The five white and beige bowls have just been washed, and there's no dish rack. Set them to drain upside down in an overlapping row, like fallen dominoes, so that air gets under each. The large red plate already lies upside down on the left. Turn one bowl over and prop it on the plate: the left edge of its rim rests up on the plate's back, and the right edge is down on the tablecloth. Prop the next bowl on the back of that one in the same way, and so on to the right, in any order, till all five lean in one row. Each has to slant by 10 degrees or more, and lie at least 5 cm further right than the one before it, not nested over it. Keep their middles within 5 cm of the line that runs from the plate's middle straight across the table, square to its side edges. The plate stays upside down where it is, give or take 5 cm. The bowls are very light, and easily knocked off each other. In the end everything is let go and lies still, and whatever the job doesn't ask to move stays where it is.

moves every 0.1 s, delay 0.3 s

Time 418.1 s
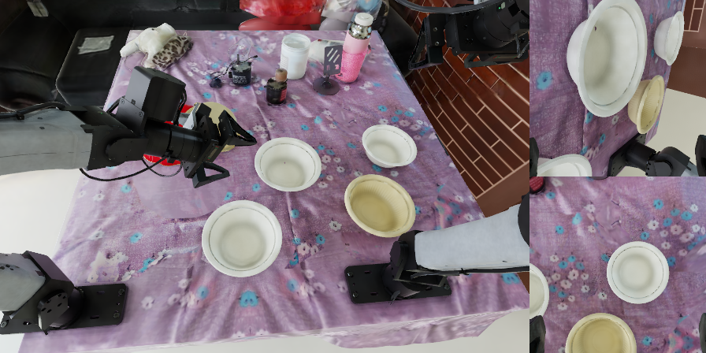C556 R577566353494587548599501510098 L495610333578558524554419521098

L503489509504496500500
L503489508504497500500
L502491507503497500500
L502492506503497500500
L502492506503497500500
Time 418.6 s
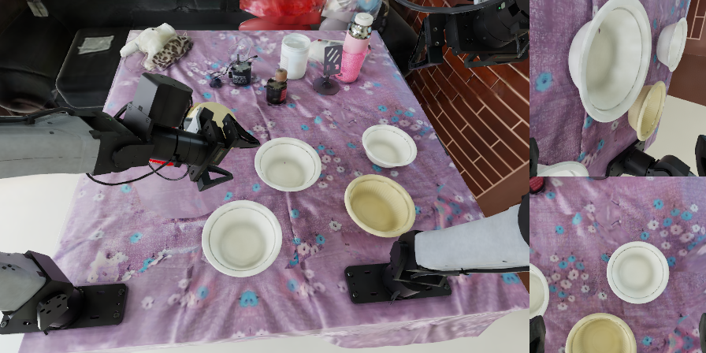C556 R577566353494587548599501510098 L496610333577558526554419523098

L502492506503497500500
L502492506503497500500
L502492506503498500500
L501492505502498500500
L501493504
L501494504
L500496504
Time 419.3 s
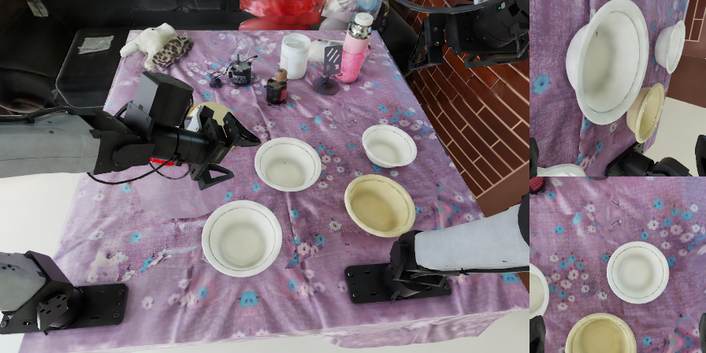C556 R577566353494587548599501510098 L496610334577558528554419522098

L500495504
L500496503
L500496503
L500496503
L500496503
L500496503
L500496503
L500497502
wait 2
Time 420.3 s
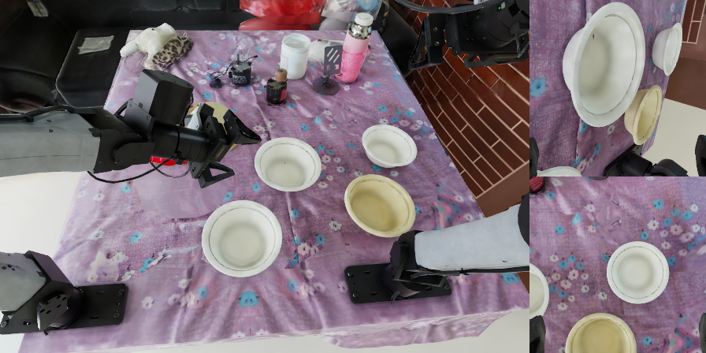C556 R577566353494587548599501510098 L497609335576558529553418522098

hold
L510507505
L519513509499499500500
L517514509
L514515508
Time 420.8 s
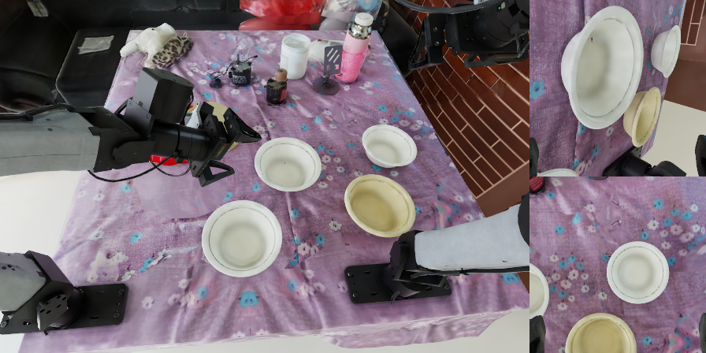C556 R577566353494587548599501510098 L497609335576558530553418522098

L514512509
L515512508
L512512506
L510510505
L509507505
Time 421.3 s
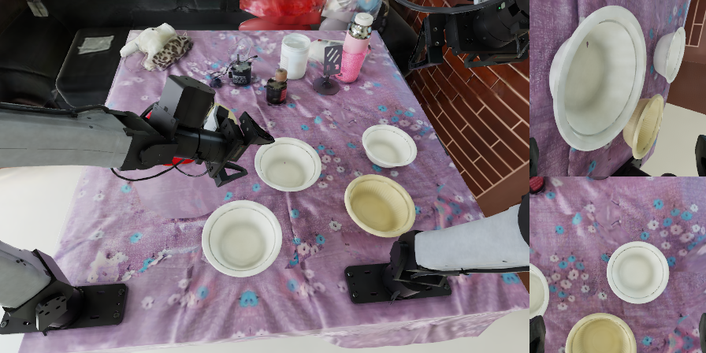C556 R577566353494587548599501510098 L504615338576558529554419523098

L508507505
L506506504
L506506503
L506506503
L506507503
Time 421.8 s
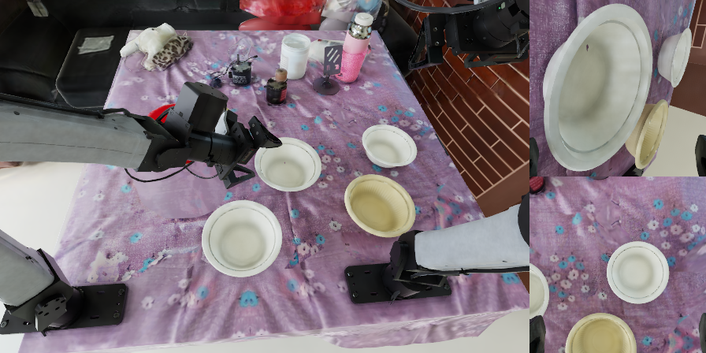C556 R577566353494587548599501510098 L508618340576559529554419523098

L504505503501500499500
L502503502502501499500
L501502501
L500504500
L500504500
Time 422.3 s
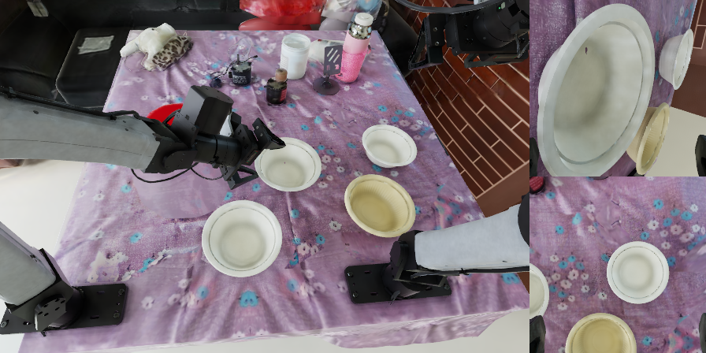C556 R577566353494587548599501510098 L510619341576558530553418523098

L500505499
L500505499
L500505499
L500505499
L499505499
L499505499
L499504499
L499504499
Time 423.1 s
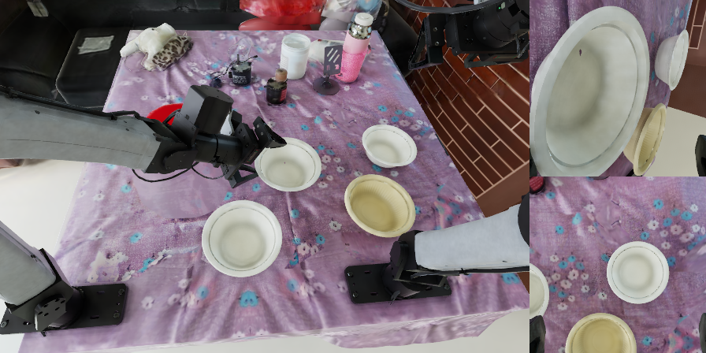C556 R577566353494587548599501510098 L510619341577557530552418522098

L499503499
L499503499
L499503499
L499503499500501501460
L499503499500500501460
L499503499500500501460
L499503499500501501460
L499503499500501501460
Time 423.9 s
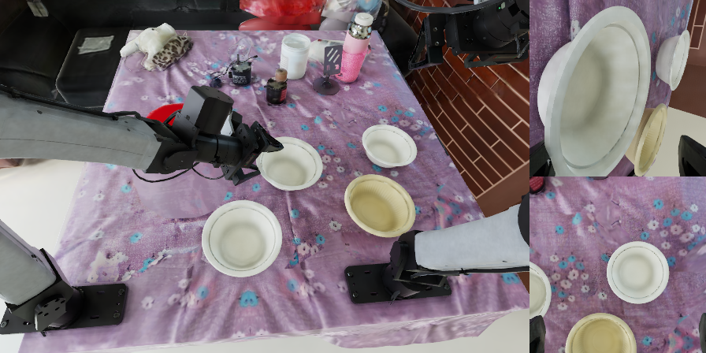C556 R577566353494587548599501510098 L510619341576557530552418522058

L499503499500501501473
L498503499500500501490
L498503499
L498503499
L499503499
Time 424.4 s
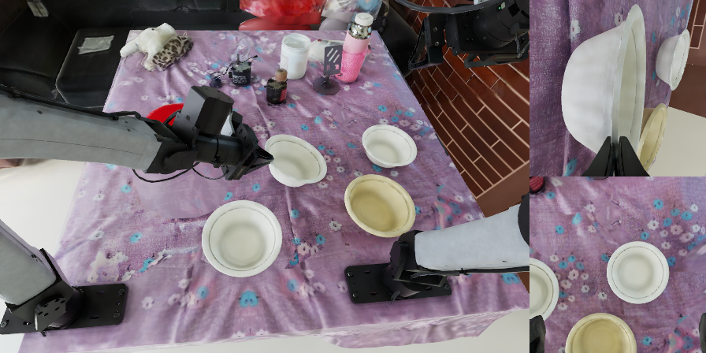C556 R577566353494587548599501510098 L510619341577557530552418522004

L491486502508502502496
L484468505516504504496
L483464508522506506496
L488463511527507506496
L490471514528507507496
L491476515528507509496
L492476514528507509496
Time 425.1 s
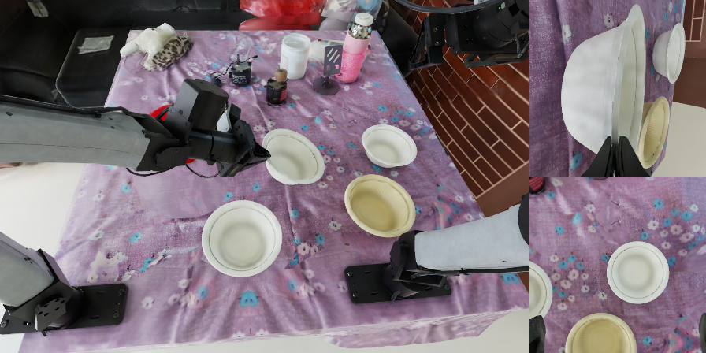C556 R577566353494587548599501510098 L508613340576556533557418506004

L493474514529508509496
L495473513529508510496
L497472513530509510496
L497472513530508510496
L496471514530508510496
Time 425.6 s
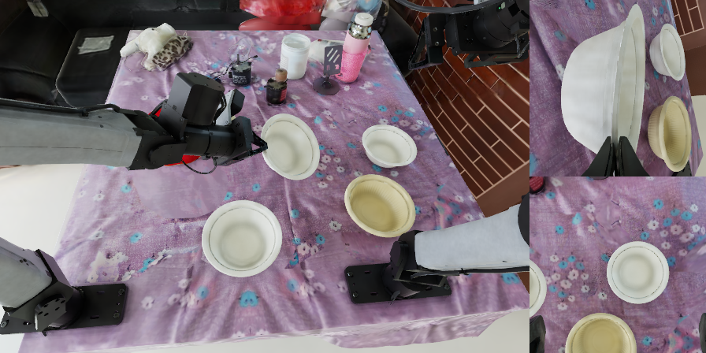C556 R577566353494587548599501510098 L506610343573555540567429476004

L495472514529507510496
L496472513529507511496
L495474513529507511496
L495475512529507512496
L493479510528507513496
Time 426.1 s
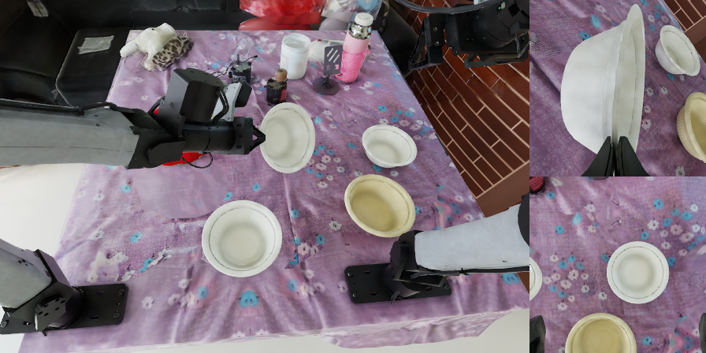C556 R577566353494587548599501510098 L505607347570552549571451450004

L492484508526507515496
L490489506525507516496
L489494504524507517496
L489497504524506518496
L489499504523506518496
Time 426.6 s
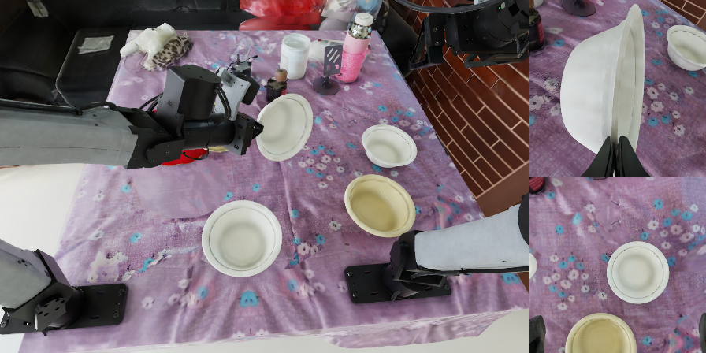C556 R577566353494587548599501510098 L504604351567548557571482432004

L491500505522506519496
L491504506521506520496
L492506506521506521496
L492509505521506521496
L491511504520506522496
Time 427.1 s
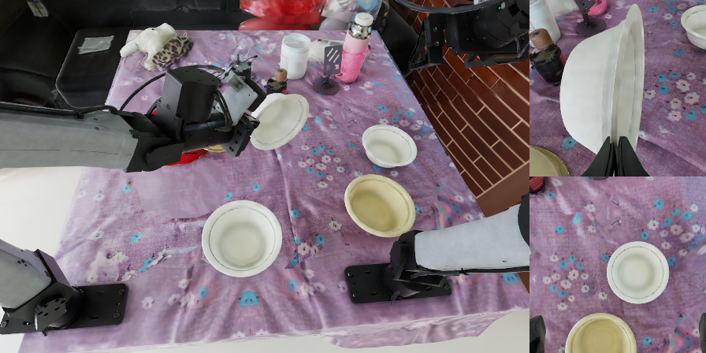C556 R577566353494587548599501510098 L502603354562545564565516426004

L490511504519505522496
L490509505519505522496
L491508505519505522496
L490509504519504523496
L490510503519504523496
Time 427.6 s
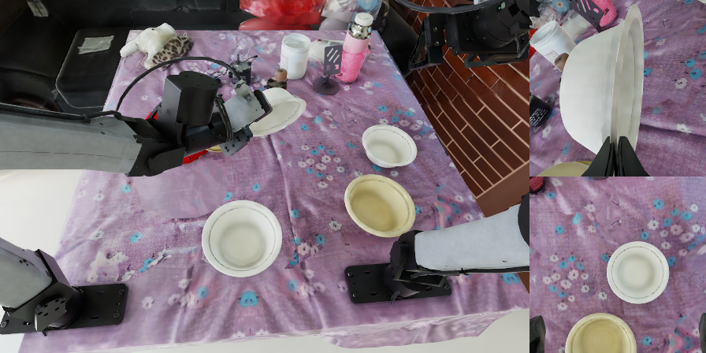C556 R577566353494587548599501510098 L500603357558540571552549430004

L490510503518503524496
L489511503518503524496
L489510503518503524496
L489511503517503525496
L489512503516502525496
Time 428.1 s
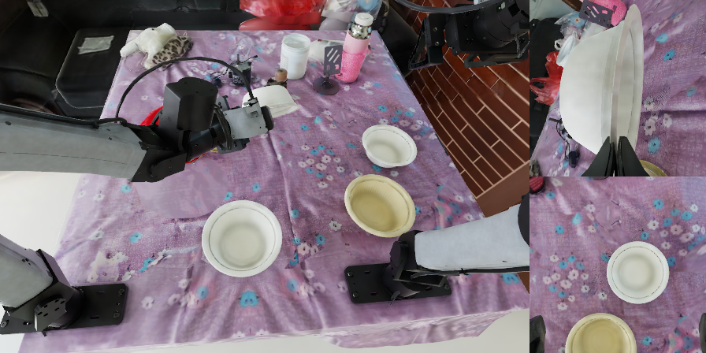C556 R577566353494587548599501510098 L498604360552535578532576444004

L489512502516502525496
L488513502516501525496
L487514501516501526496
L487516501515501527496
L487517501515501527496
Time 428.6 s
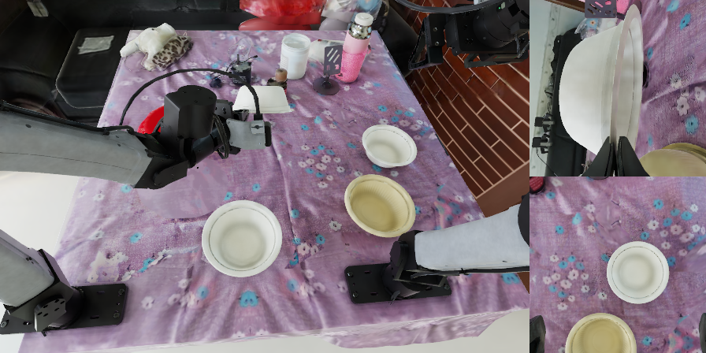C556 R577566353494587548599501510098 L496605362547529584507593464004

L487519501514500527496
L487521500514500527496
L487528498511499524496
L487531497508499521496
L488532496505499518496
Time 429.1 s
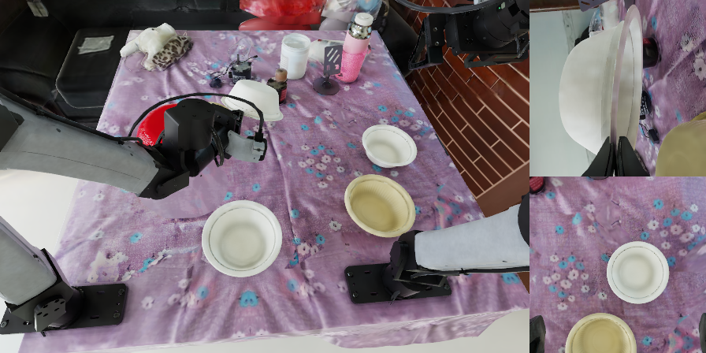C556 R577566353494587548599501510098 L493608364540523589479597485004

L490526496504499514496
L492517496503499509496
L494512496501499506496
L494509497500500504496
L499499501501500501496
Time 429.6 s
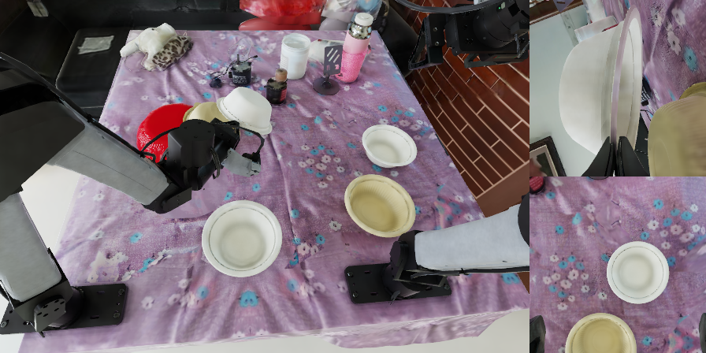C556 R577566353494587548599501510098 L490617363536521591460592494004

L503491504503500498496
L503491504502500498496
L503492504502499498496
L501494503
L501496502
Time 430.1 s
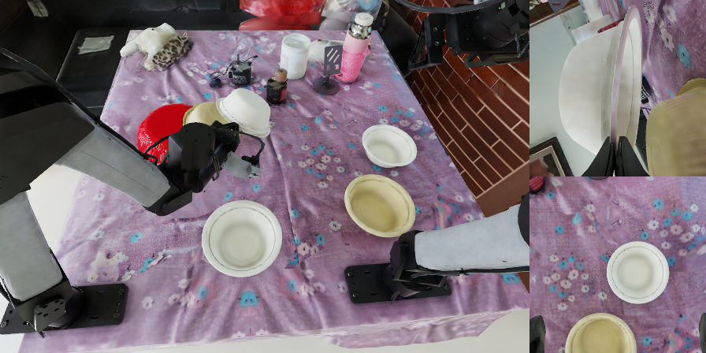C556 R577566353494587548599501510098 L490617364536520591459591496004

L501496502
L501496502
L501496502
L501497501
L501497501
L501498501
L501498501
L501498501
L501498501
L501498501
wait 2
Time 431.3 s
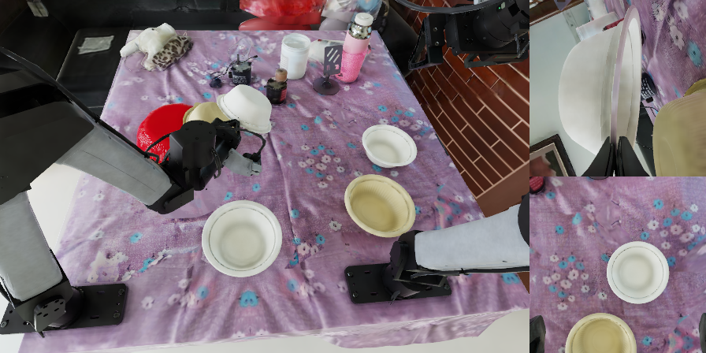C556 R577566353494587548599501510098 L491615365535519592459591497004

hold
L502504500
L504508499
L505511498499500499497
L503508499
L502505500
L502504500
L503506499
L503505499
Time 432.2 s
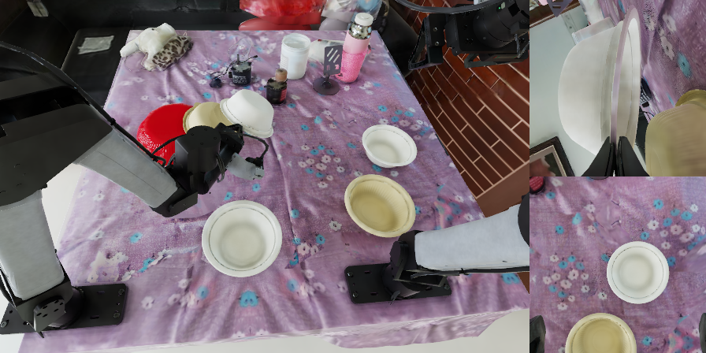C556 R577566353494587548599501510098 L492619364535519592459591496004

L502504500
L502504500
L501503500
L500502499500500499497
L500499500501500498540
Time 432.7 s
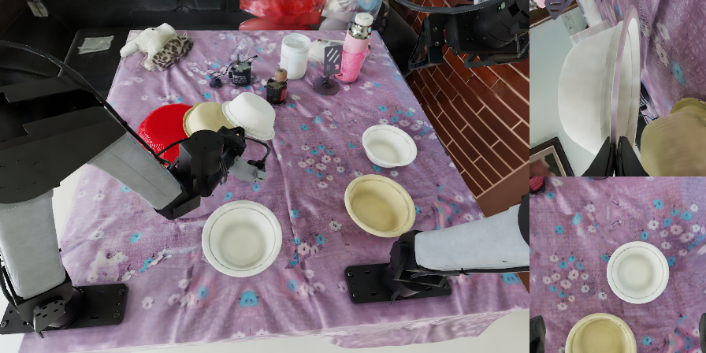C556 R577566353494587548599501510098 L493622364535519592459591497004

L500499500500500498540
L499502499499500499540
L499502499499500500527
L499502499499500500517
L499502499499500500505
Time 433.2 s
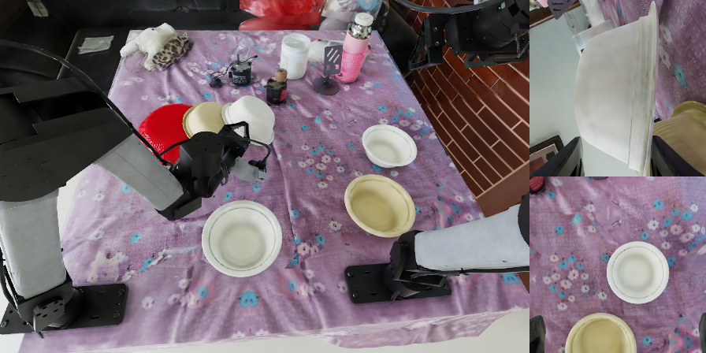C556 R577566353494587548599501510098 L494621364535518592460591498052

hold
L499502499
L499502499
hold
hold
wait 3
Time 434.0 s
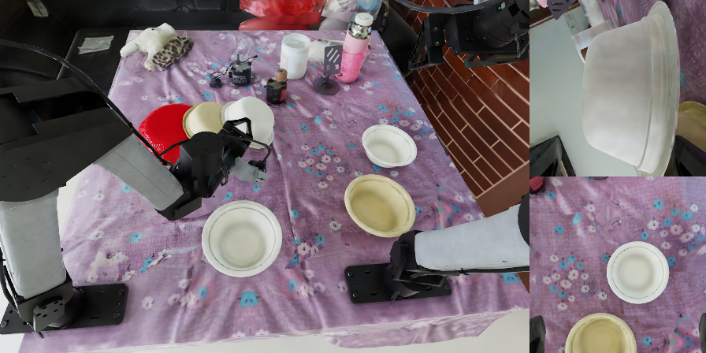C556 R577566353494587548599501510098 L494621364535518592459591497069

L494498492
L489495485499500499500
L487493480
L489485480501499497500
L498462484502499496529
L506442488502500495529
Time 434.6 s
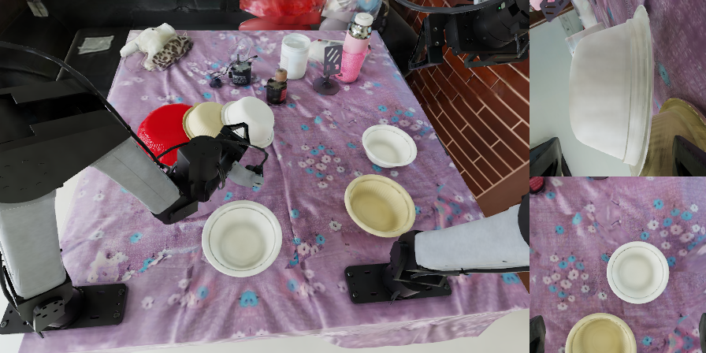C556 R577566353494587548599501510098 L491623360536521591458591495069

L509428480502501492513
L511427472500502490500
L510444464497503490500
L509458464496503489500
L508469466495502490500
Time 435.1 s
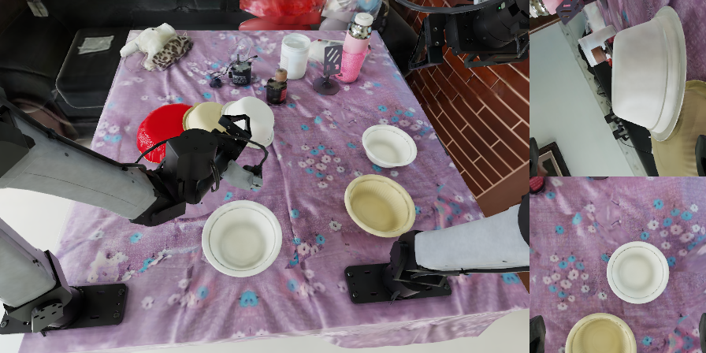C556 R577566353494587548599501510098 L493607348539527588457590492097

L506482465494502492500
L505488464493502492500
L503493463492502492500
L500495475494500493500
L497499475494500494500
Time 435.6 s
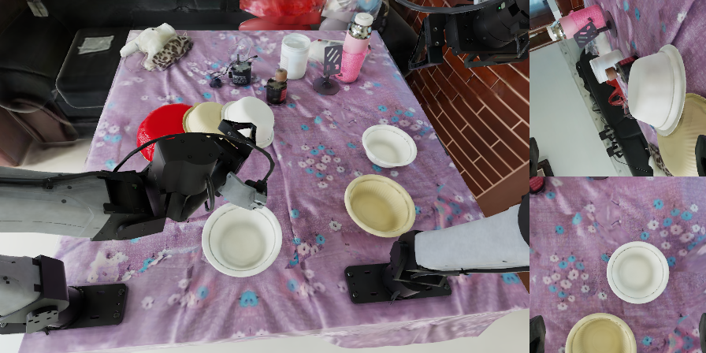C556 R577566353494587548599501510098 L496602333546534582460590485097

L494506470493500497500
L493510462491502498500
L493505474494500497500
L491503474494499496500
L489504469493500497500
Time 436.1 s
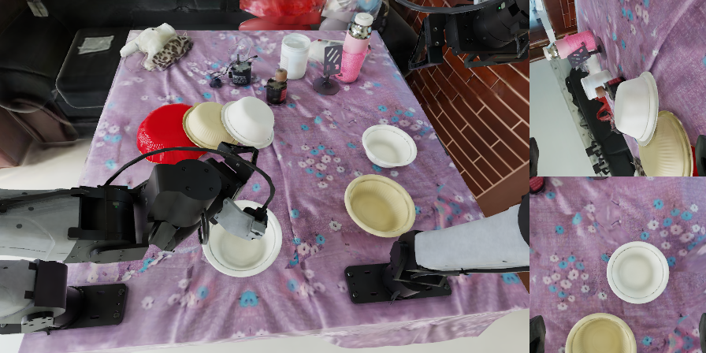C556 R577566353494587548599501510098 L496604318550542575459588478097

L489505463492501497500
L486503464492500496500
L482503465492500496500
L481502467493500496500
L478502470494500496500
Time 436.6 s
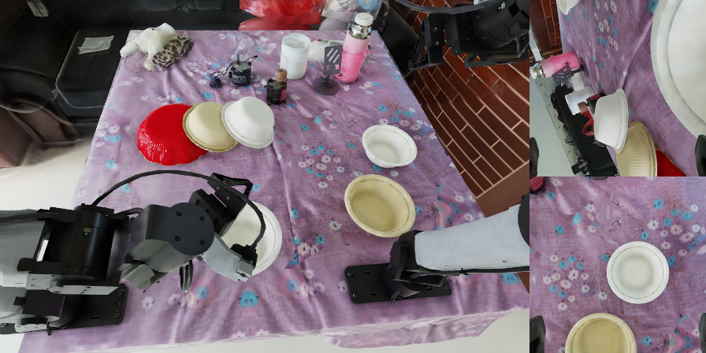C556 R577566353494587548599501510098 L492607302553552567455584470097

L475503471494499496500
L473502474494499496500
L483500485496497495500
L485504492496498495500
L484509495497500497500
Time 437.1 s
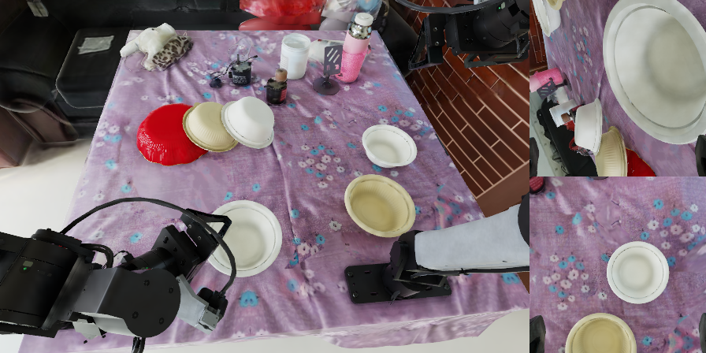C556 R577566353494587548599501510098 L483609287556558559452581466097

L482512494497502498500
L486511494497502499500
L490509496
L494507498
L495506499
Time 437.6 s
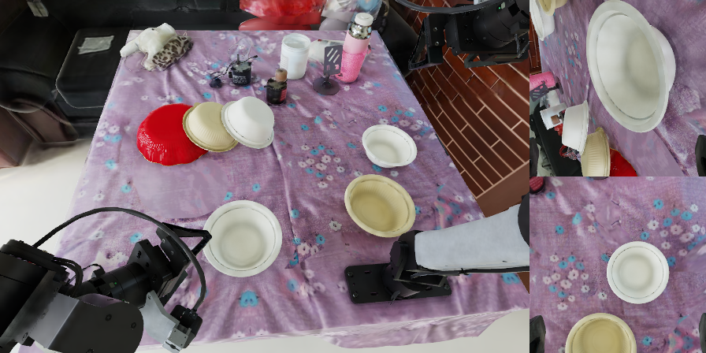C556 R577566353494587548599501510098 L478611284559558556454581464097

L500498499500500499500
L505489500501500497500
L506489500501500497500
L505488500501500496500
L505489500501500496500
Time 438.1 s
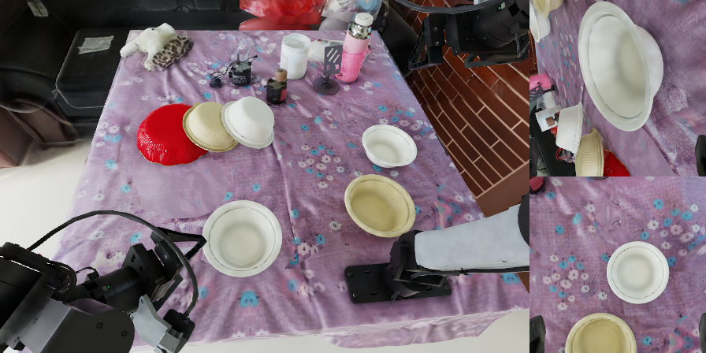C556 R577566353494587548599501510098 L477612283559559555454581463097

L505489500501500497500
L505489501501500497500
L505489501501500496500
L504490501501500497500
L504490501501500497500
L504490501501500497500
L504490501501500497500
L504490501501500497500
L504491501
L503494501
L501497501
L501498501
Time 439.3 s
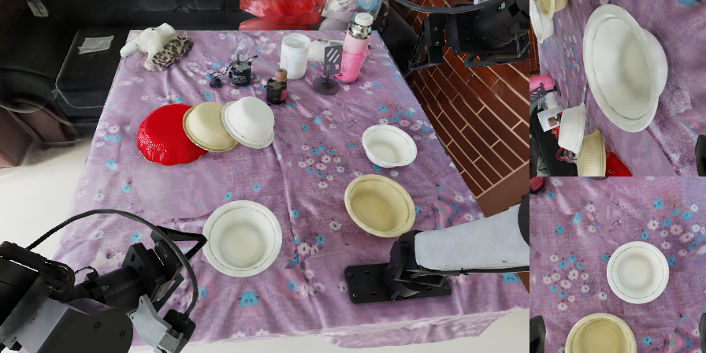C556 R577566353494587548599501510098 L478610283561558555456582463097

L501498501
L501498501
L501498501
hold
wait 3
L503514505499499502500
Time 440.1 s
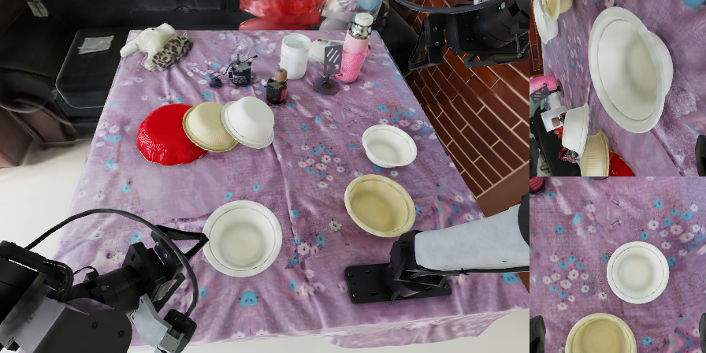C556 R577566353494587548599501510098 L478610283561557555456582464097

L506528510499499505500
L502536511499500508500
L500543511500502512500
L504538511499503509500
L505533511499504508500
L501534510499505509500
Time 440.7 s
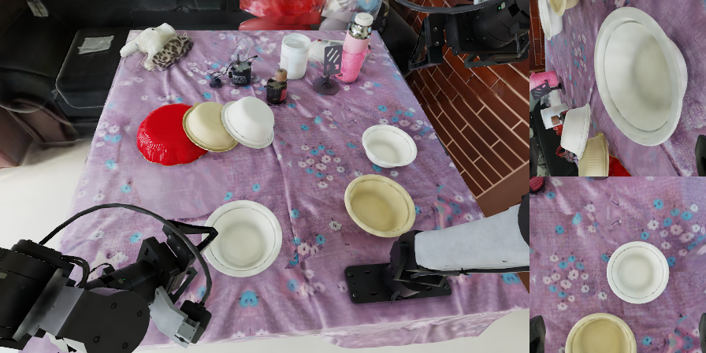C556 R577566353494587548599501510098 L483613287561555557460583461098

L497529504499505509500
L496525502499505508500
L496523502498504507500
L500513500499503504500
L504503497499503501500
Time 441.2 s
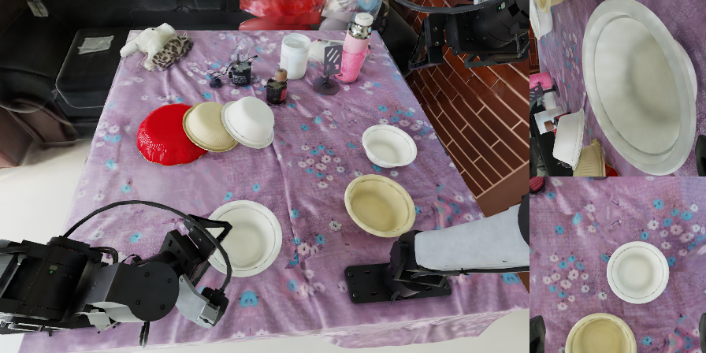C556 R577566353494587548599501510098 L487618292560556557458583462098

L503502496499503501500
L502503496499503501500
L501504496
L501504496
L500504496
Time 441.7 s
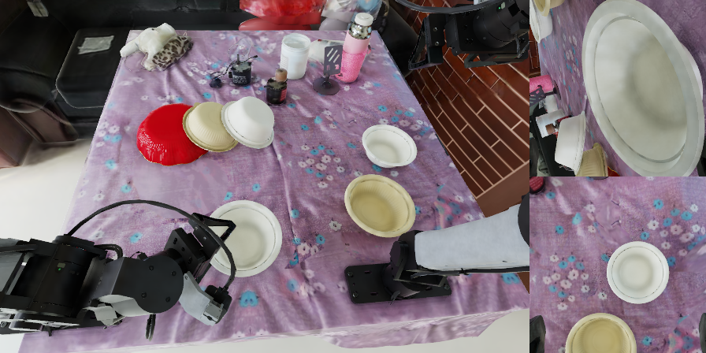C556 R577566353494587548599501510098 L488619293560556557457583464098

L500504497
L500504497
L501504496
L501504496
L500504497
L500504497
L500504496
L501504496
L501504497498501501460
L500504497498501501460
L500504497498501501460
L500504497498501501460
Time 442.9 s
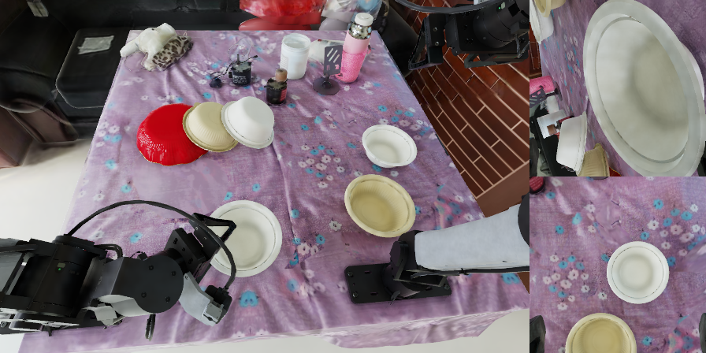C556 R577566353494587548599501510098 L488618293560556557457583464076

L500504497498501501460
L500504497498501501473
L500504497498501501490
L500504497
L500504497
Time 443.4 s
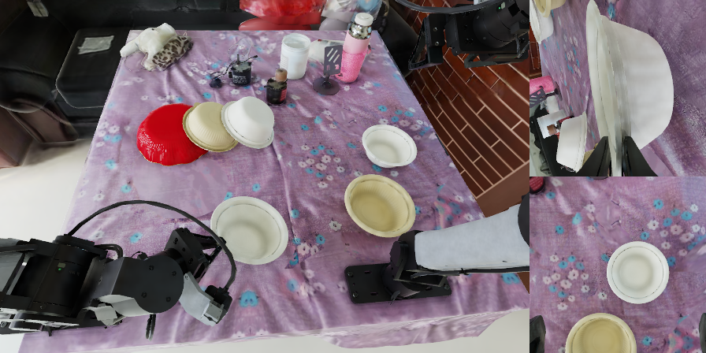C556 R577566353494588548599501510098 L488618293560556557457583464004

L500504498
L501491498494496495496
L502477499490491490496
L507474504488486484496
L513475509487483480496
L514482513487482481496
L514485515487481481496
